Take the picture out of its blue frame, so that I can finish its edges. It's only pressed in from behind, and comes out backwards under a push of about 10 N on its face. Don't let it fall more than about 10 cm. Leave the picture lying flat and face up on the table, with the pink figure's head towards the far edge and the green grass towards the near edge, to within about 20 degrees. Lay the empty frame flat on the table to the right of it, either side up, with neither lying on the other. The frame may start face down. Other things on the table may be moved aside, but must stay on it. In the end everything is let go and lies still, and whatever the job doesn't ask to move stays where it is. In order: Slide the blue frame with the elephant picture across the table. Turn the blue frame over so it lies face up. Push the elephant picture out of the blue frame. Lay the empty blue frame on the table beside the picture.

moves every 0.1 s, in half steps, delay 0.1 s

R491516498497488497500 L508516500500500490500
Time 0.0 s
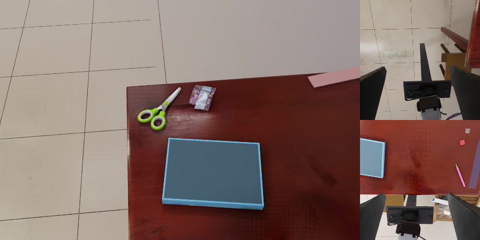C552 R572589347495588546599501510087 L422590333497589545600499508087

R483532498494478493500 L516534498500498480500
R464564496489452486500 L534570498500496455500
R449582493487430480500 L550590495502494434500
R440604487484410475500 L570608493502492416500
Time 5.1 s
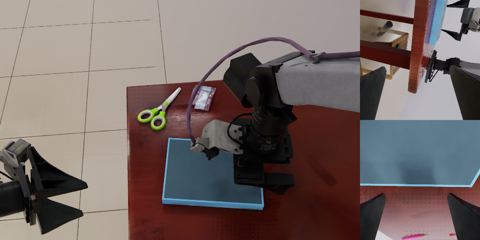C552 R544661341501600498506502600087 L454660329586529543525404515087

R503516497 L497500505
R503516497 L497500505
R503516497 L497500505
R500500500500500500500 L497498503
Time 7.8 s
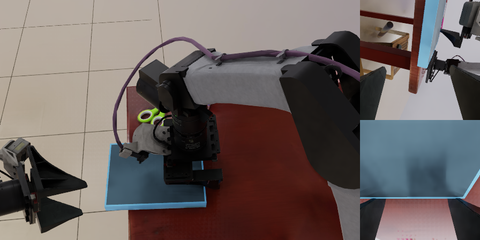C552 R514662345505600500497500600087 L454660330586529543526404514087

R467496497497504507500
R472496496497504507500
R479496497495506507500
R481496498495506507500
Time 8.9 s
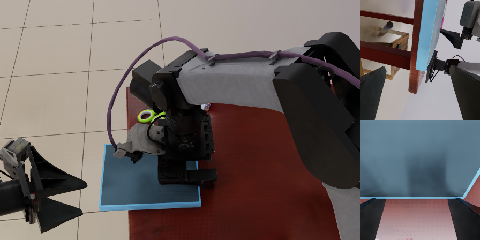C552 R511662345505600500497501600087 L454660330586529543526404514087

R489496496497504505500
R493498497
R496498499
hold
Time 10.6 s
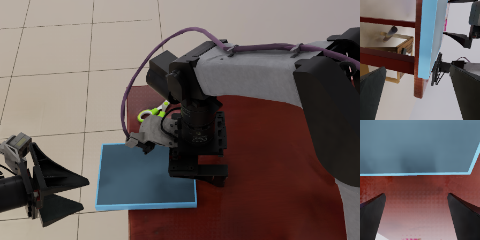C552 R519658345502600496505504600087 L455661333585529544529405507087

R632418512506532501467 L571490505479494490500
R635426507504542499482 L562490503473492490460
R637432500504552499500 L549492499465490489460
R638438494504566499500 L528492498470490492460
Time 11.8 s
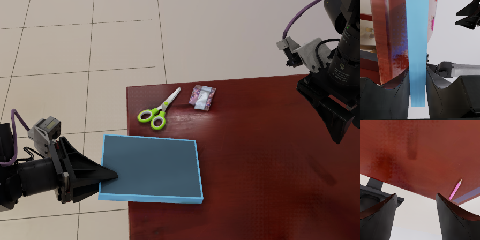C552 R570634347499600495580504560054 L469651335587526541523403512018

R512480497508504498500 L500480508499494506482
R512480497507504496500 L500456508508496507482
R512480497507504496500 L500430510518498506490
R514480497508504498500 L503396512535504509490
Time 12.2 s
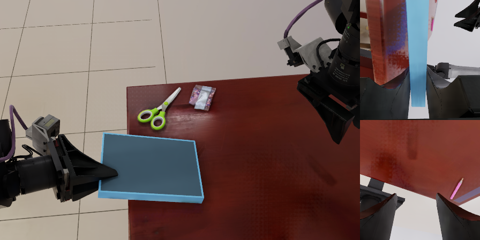C552 R570634347499600495581504559054 L469647335586529542525404515017

R514480497508502498500 L507372513545510510490
R514480497507502496500 L519378510568518520490
R512480497507502496500 L528390508587524530490
R512480497508502498500 L542418503602528543490
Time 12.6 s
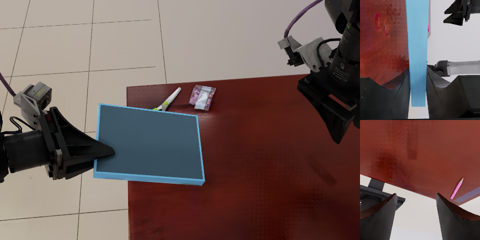C552 R570634347499600495581504559054 L471630336586525544531405492017

R514480497508502498500 L550440505615528554490
R512480497508502498500 L559460509624528561490
R512480497507502496500 L563470517629526564490
R514480497507502496500 L567478524633524563490
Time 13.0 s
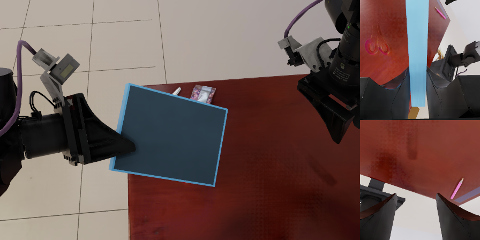C552 R570634347499600495581504559054 L481623334589524539544434440017

R514480497507502496500 L568484528635522562490
R514480497507502496500 L564494529635520562490
R514480497507502496500 L559506528633518565490
R512480497508502498500 L549522526631518565490
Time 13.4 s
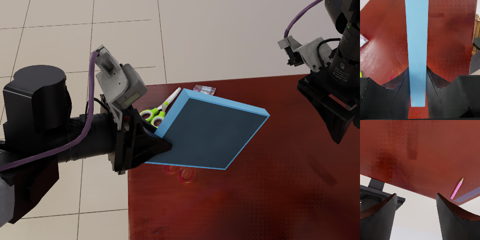C552 R570634347499600495581504559054 L496621334590524537538499408017

R512484497507502496500 L543538527630518567490
R510490498 L528554526628520570490
R508494498 L520560524627522572490
R508496498 L507558521623526573490
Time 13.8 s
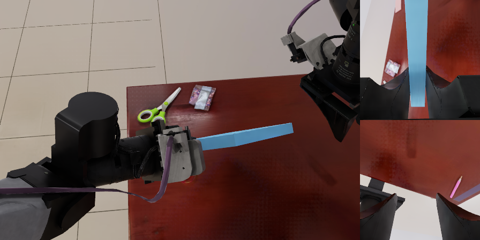C552 R571632346499600497581502558054 L507628335588528538513563424017

R508496498 L500554518618528570490
R508496498 L493538516599524558490
R508496498 L494524510577518544490
R508496498 L493506506551510528490
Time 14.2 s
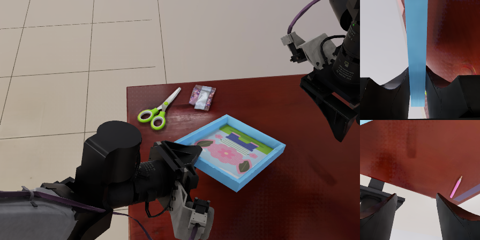C552 R571632346499600497581502558054 L508638337585536540478591465017

R508496498 L495496503532504515490
R506498499 L495492503518500506490
R506500499 L494494501511498504490
R506500499 L494494501508498500490
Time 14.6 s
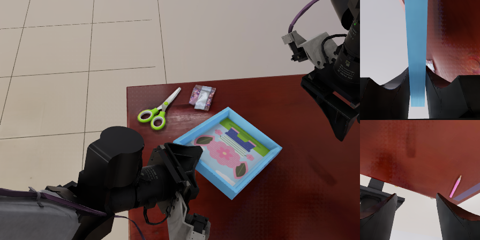C552 R571632346499600498581501558054 L508639338583537541468593480017

R504500499 L494494501506496501490
R504502499 L494496501506496501490
R504500499 L494496501506496499490
R503500497 L494496499504496499490
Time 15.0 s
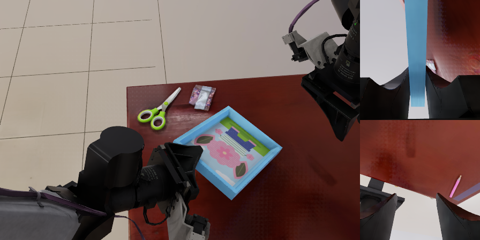C552 R571632346499600498581501558054 L508639338583537541468593482017

R504502499 L494496499
R504502499 L494496499
R503500497 L494496499
R503500497 L494496499
R504502499 L494496499
R504502499 L494496499
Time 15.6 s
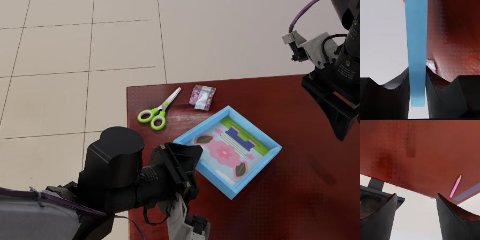C552 R571632346499600498581501558054 L508639338583537541468593482017

R503502497 L496492501
R503500497 L498488502
R503500497 L500488502
R504502499 L500488502
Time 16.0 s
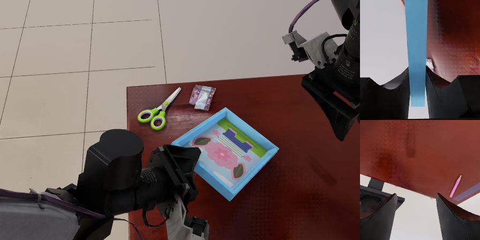C552 R571632346499600498581501558054 L507640338582538542467593481017

R504502499 L500488500
R503502497 L500488500
R503502497 L500488500
R503500497 L500488500
R503500497 L500488500
R504502499 L500488500
R504502499 L500494500
R504502499 L500502500
R503500497 L500520500
R503502497 L500538500
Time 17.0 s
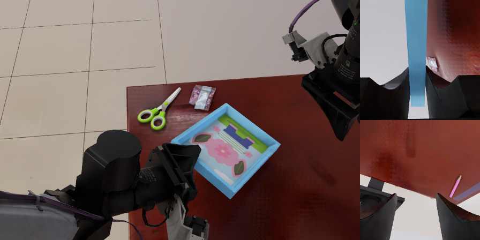C552 R571632346500600498581501558054 L508638338583534544469594484017

L498556498495500505517
L495566495493500508517
R503502497 L495562495493500508515
R503502497 L492566493492500508500
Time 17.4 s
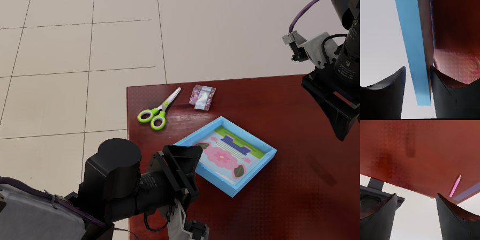C552 R571632346500600498581501558054 L508642338584533544470594486033

R503502497 L490564492490500510500
L488564492490500512500
L489556494492500510500
L489552494492500510500
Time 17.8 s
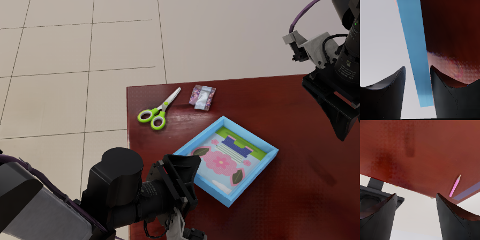C552 R572632346500600498582501558054 L507649338583536543468593484033

R484504493 L484546491492498510500
R467508489498496500500 L479536490493498508500
R429516477498492500500 L466528485495498505500
R395522470496490501500 L454526479493498506500
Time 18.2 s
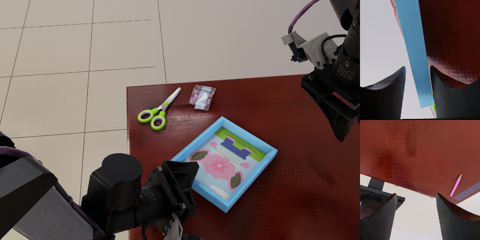C552 R570632345500600498581501559054 L506652336582538543466593484033

R369528466498488500500 L443514474492498508500
R361530463498492502500 L439492473491500506500
R356532458498494500500 L437462475488498509466
R355532456498496500500 L437446475482498512466
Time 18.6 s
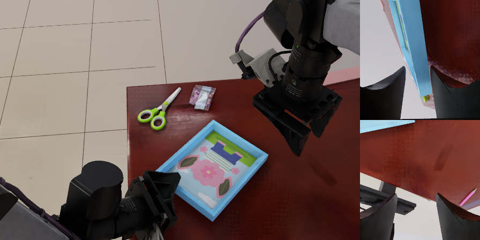C552 R549635341501600499573500568054 L496654331579545542461589476026

R355538456496496501500 L429426493486496509481
R355544456493496497500 L420424518488494509480
R354544463493496497500 L408430539493490504480
R349538468498496500500 L402436546500488500490
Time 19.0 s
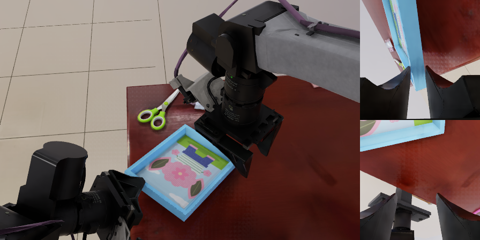C552 R526639333502600498567500574054 L480648328570560539455579459020

R372544475 L406440548503480497490
R395554478500500502500 L412442546505476497490
R433564486 L435446539505480497490
R459570491 L452456531505484495490
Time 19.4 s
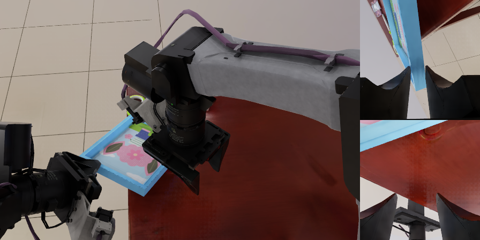C552 R507646329501600500564500577054 L462643334561563548461577449019

R480562492 L480466519503494495490
R497560486492502493500 L495472513503500495490
R500548484492500492500 L503474512503502495490
R498536484492498493500 L503474512505502495490
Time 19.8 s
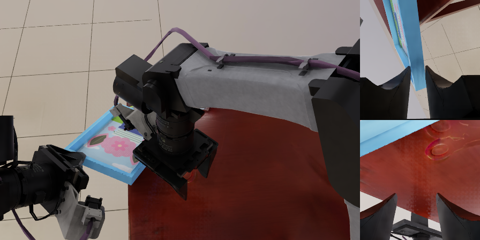C552 R504652330499600501565500576054 L458641336558563551463576447019

R497530486495498495500 L502476510503502495490
R497528486495498495500 L502476510503502495490
R499528486493498495500 L502476510503502495490
R499526486495498495500 L503476512505502495490
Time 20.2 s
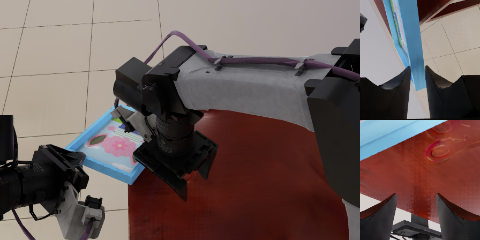C552 R504652330499600501565500576054 L458641336558563551463576447019

R498526484495498495500 L503476512505502495490
R499526486493498495500 L502480510503502495490
R497526486495498495500 L502482508503502495490
R497524486495498495500 L504482507503502495490
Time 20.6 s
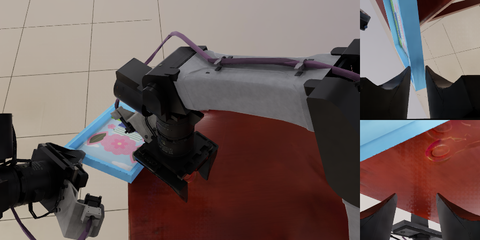C552 R504653330500600501565500576054 L458640337558563552464577447019

R497524486495498495500 L504486507503502495490
R497524486495498495500 L504486507
R497524486495498495500 L503486505
R497524486495498495500 L503486505
R497522488495500495500 L503486505
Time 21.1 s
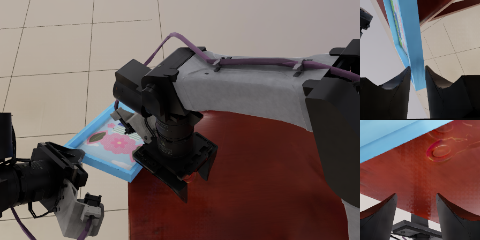C552 R504653329500600500565500576054 L458640337558563552464577447019

R498516492 L503486505
R499508496 L503486505
R498504498 L503486505
R498504498 L503488505
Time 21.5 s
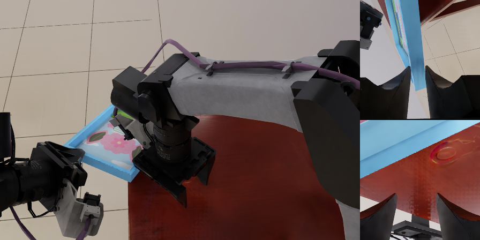C552 R504655329502600499565500576054 L457639337559562552464577448019

R500504498 L503492503
R500504498 L503494503
R498504498 L503494503
R500504498 L503494503
R500504498 L503494503
R500504498 L503494503
R500504498 L502496502
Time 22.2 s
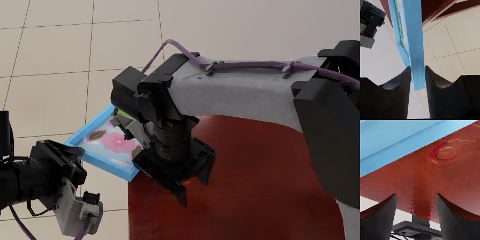C552 R504655329502600499565500576054 L458638337559561552465578449019

R500504498 L502500500
R500504498
hold
R510492498 L514502499
R520480500 L524502497501502496490
